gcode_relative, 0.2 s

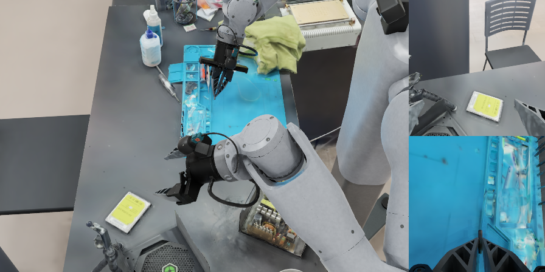R 365 -259 40, 25 50 -83, 94 10 34, 3. L 451 190 262, 79 -14 -59, -16 -99 2, 83. Camera 335 726 1056, 4 -63 -78, -100 -5 -1

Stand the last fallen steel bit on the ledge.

T1 G91 G1 X12.3 Y9.3 Z7.2 A-12.3 B-6.4 C12.6 S0.0
